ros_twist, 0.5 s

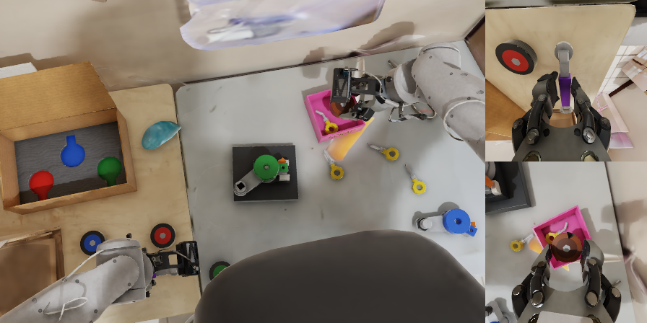R 522 -255 67, 15 54 -83, 96 -27 -1, 56. L 217 236 43, 0 0 -100, -100 1 0, 22. Camera 183 36 1088, 23 -4 -97, -16 -99 0

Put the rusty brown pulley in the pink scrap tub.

right_twist: {linear: {x: 0.000, y: 0.001, z: -0.018}, angular: {x: 0.01, y: -0.01, z: 0.00}}
right_gripper: {position: 0.078}
left_twist: {linear: {x: 0.000, y: 0.000, z: 0.000}, angular: {x: 0.00, y: 0.00, z: 0.00}}
left_gripper: {position: 0.000}
